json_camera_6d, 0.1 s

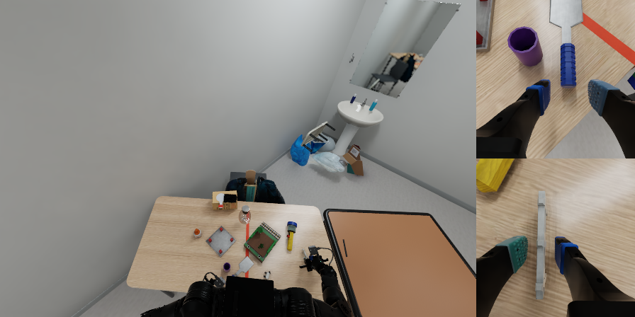R 401 578 1060, -15 18 97, 97 -15 17, 29. L -74 655 949, 51 13 85, 67 55 -49, 41. Camera 1195, 2 -70 -72
{"right": {"position": [0.401, 0.578, 1.060], "rotation": [-0.177, -0.973, 0.148, 0.973, -0.151, 0.174], "gripper": 0.029}, "left": {"position": [-0.074, 0.655, 0.949], "rotation": [0.530, -0.825, -0.195, 0.675, 0.550, -0.492], "gripper": 0.041}}

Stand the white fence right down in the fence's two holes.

{"right": {"position": [0.400, 0.578, 1.060], "rotation": [-0.177, -0.973, 0.148, 0.973, -0.150, 0.175], "gripper": 0.024}, "left": {"position": [-0.074, 0.655, 0.949], "rotation": [0.531, -0.825, -0.195, 0.674, 0.550, -0.493], "gripper": 0.042}}
